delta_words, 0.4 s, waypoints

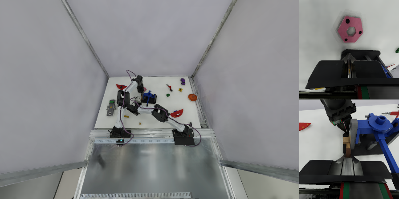R -122 933 494, 24 28 93, 97 -3 -24, 15. L -101 943 618, 23 95 23, 96 -25 9, 0. Camera 970, -2 87 49, 100 2 0

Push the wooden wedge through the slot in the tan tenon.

R right 2 away 6 tipaway 0 close 15 L down 9 near 2 tipnear 1
